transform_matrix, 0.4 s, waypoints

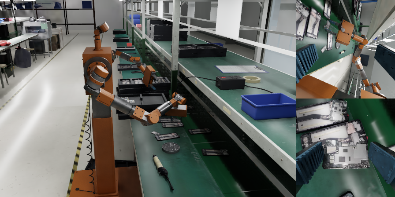R 547 48 75, 19 51 -84, 94 -34 1, 65. L 422 280 288, 35 -87 -35, 17 -31 94, 87. Camera 93 -1707 899, 13 93 -34, 99 -13 0
right matrix: 0.283 0.941 0.188 0.547 0.792 -0.340 0.507 0.048 0.540 0.005 -0.841 0.075; gripper: 0.065
left matrix: 0.921 0.168 0.350 0.422 0.386 -0.306 -0.870 0.280 -0.039 0.937 -0.347 0.288; gripper: 0.087

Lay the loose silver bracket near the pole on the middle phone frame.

right matrix: 0.286 0.942 0.178 0.561 0.789 -0.337 0.514 0.062 0.543 -0.007 -0.839 0.064; gripper: 0.025
left matrix: 0.921 0.167 0.352 0.424 0.388 -0.309 -0.868 0.280 -0.036 0.936 -0.350 0.290; gripper: 0.088
